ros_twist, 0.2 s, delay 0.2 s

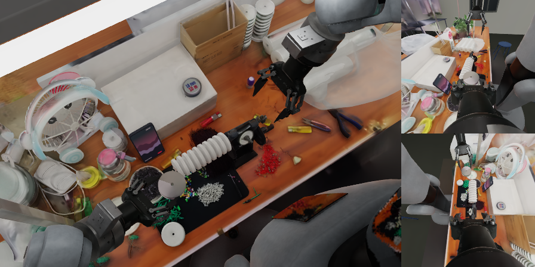R 316 -131 308, -2 37 -93, 100 4 0, 80. L 283 156 238, 19 -73 -66, -97 -23 -2, 64. Camera 113 169 996, 31 -18 -93, -52 -86 0

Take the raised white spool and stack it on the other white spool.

right_twist: {linear: {x: 0.003, y: -0.003, z: -0.003}, angular: {x: -0.01, y: 0.02, z: 0.00}}
right_gripper: {position: 0.081}
left_twist: {linear: {x: -0.126, y: 0.063, z: -0.248}, angular: {x: -0.20, y: -0.05, z: 0.34}}
left_gripper: {position: 0.052}
